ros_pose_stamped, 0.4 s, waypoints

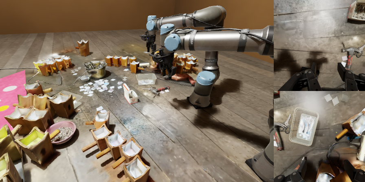R 240 -803 250, 1 0 -100, 17 -99 0, 87. L 288 -301 250, -12 -6 -99, 29 -96 2, 56. Camera 686 498 681, -20 -82 -53, -97 23 0
right_pose: {position: {x: 0.2397, y: -0.8030, z: 0.2497}, orientation: {x: 0.996, y: 0.086, z: 0.003, w: 0.002}}
right_gripper: {position: 0.0872}
left_pose: {position: {x: 0.2885, y: -0.3011, z: 0.2502}, orientation: {x: 0.987, y: 0.147, z: -0.062, w: 0.021}}
left_gripper: {position: 0.0557}

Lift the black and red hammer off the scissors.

right_pose: {position: {x: 0.2399, y: -0.8033, z: 0.2498}, orientation: {x: 0.996, y: 0.085, z: 0.003, w: 0.003}}
left_pose: {position: {x: 0.2728, y: -0.4165, z: 0.2043}, orientation: {x: 0.979, y: 0.169, z: -0.114, w: 0.025}}
left_gripper: {position: 0.0562}
